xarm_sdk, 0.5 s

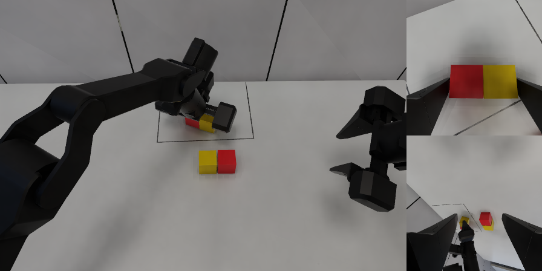R 331 -245 153, 40 33 -85, -89 36 -28, 62. L 529 -3 35, 45 -20 -87, -41 -91 0, 86. Camera 73 -5 538, 62 0 -79, -2 -100 -1
right.set_servo_cartesian([330.9, -245.4, 152.9, -161.7, 26.3, -103.6])
right.set_gripper_position(617)
left.set_servo_cartesian([529.0, -2.7, 35.1, -179.8, -29.6, -24.5])
left.set_gripper_position(850)

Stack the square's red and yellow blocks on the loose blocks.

right.set_servo_cartesian([331.1, -245.4, 153.0, -161.7, 26.3, -103.6])
left.set_servo_cartesian([529.2, -1.5, 25.8, -180.0, -29.7, -24.1])
left.set_gripper_position(337)
